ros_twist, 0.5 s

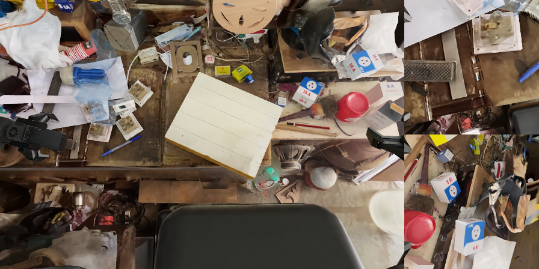R 363 -441 173, 78 29 -56, 36 -93 2, 98. L 354 498 55, 15 -3 -99, -96 22 -15, 99. Camera 151 37 792, 28 0 -96, 0 -100 0

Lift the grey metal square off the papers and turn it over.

right_twist: {linear: {x: -0.010, y: 0.043, z: 0.000}, angular: {x: 0.04, y: -0.05, z: 0.11}}
right_gripper: {position: 0.058}
left_twist: {linear: {x: -0.009, y: -0.026, z: -0.036}, angular: {x: 0.01, y: 0.02, z: -0.02}}
left_gripper: {position: 0.048}
